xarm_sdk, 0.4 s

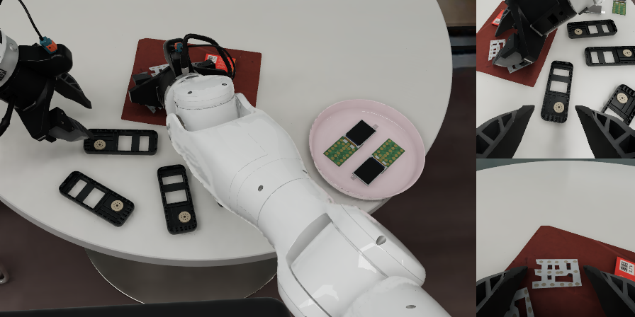R 680 -19 13, 79 21 -57, 25 -97 -1, 60. L 554 97 67, 7 -57 -82, -99 -13 0, 45. Camera -1 -16 853, 52 -11 -85, -7 -99 8
right.set_servo_cartesian([679.8, -18.5, 12.7, -179.4, -55.2, 14.2])
right.set_gripper_position(702)
left.set_servo_cartesian([554.3, 97.0, 66.9, 180.0, -35.0, -82.7])
left.set_gripper_position(527)

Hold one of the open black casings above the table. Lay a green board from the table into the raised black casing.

right.set_servo_cartesian([634.0, -21.8, 32.3, -179.6, -54.9, 13.3])
right.set_gripper_position(628)
left.set_servo_cartesian([554.3, 97.0, 66.8, 180.0, -34.9, -82.7])
left.set_gripper_position(514)
